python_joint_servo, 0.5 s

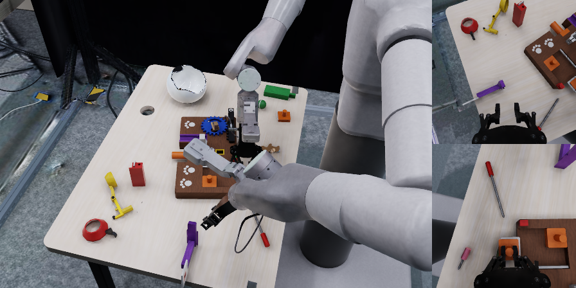R joints 55 20 -102 -84 28 27 29, 277 63 54, -11 49 -87, 97 24 1, 14. L joints -34 91 78 -126 -84 21 21, 311 299 152, 47 -17 -87, -35 -94 0, 28. Camera 167 853 984, 17 -67 -72, -97 -24 0
right.servo_j([0.957, 0.354, -1.784, -1.474, 0.483, 0.479, 0.506])
right.gripper.move(0.014)
left.servo_j([-0.598, 1.592, 1.368, -2.200, -1.468, 0.375, 0.371])
left.gripper.move(0.028)

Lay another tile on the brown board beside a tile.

right.servo_j([0.989, 0.268, -1.773, -1.298, 0.488, 0.422, 0.595])
right.gripper.move(0.010)
